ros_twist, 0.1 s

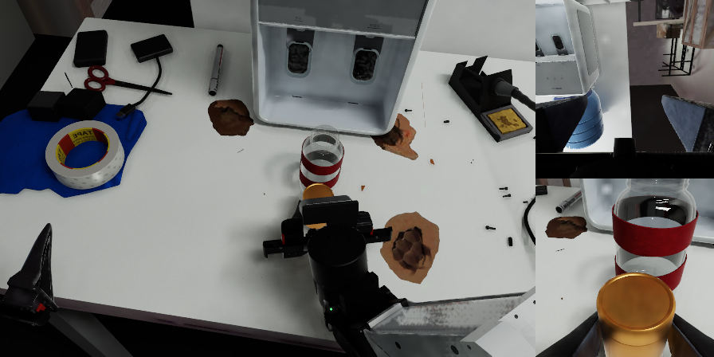R 429 -9 35, 90 28 -34, 30 -96 1, 44. L 244 303 200, 100 -3 0, 3 100 6, 88. Camera 70 -3 611, 56 11 -82, 19 -98 0

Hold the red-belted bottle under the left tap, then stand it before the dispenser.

right_twist: {linear: {x: 0.002, y: 0.004, z: -0.002}, angular: {x: 0.00, y: 0.00, z: 0.00}}
right_gripper: {position: 0.035}
left_twist: {linear: {x: 0.000, y: 0.000, z: 0.000}, angular: {x: 0.00, y: 0.00, z: 0.00}}
left_gripper: {position: 0.088}
